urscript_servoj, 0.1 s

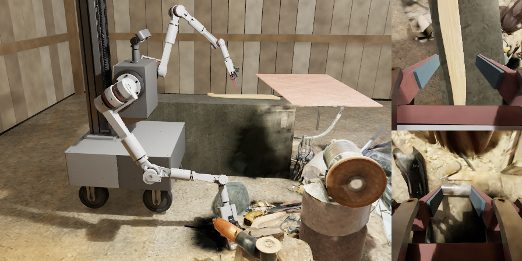R joints 124 -84 -104 -49 -19 71 75, 563 -442 18, 25 -47 -85, -88 -48 1, 49. L joints -77 74 121 -109 -21 -40 -124, 557 499 588, 37 -16 -91, -13 -98 11, 68. Camera 525 -1838 1114, -10 93 -34, 99 11 0
servoj([2.1620, -1.4670, -1.8174, -0.8559, -0.3244, 1.2463, 1.3171]) # right
rq_move(96) # right
servoj([-1.3403, 1.2883, 2.1117, -1.9093, -0.3714, -0.6906, -2.1623]) # left
rq_move(33) # left

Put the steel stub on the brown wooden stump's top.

servoj([2.1621, -1.4673, -1.8187, -0.8593, -0.3231, 1.2479, 1.3147]) # right
rq_move(236) # right
servoj([-1.3368, 1.2924, 2.1115, -1.9164, -0.3736, -0.6818, -2.1663]) # left
rq_move(29) # left
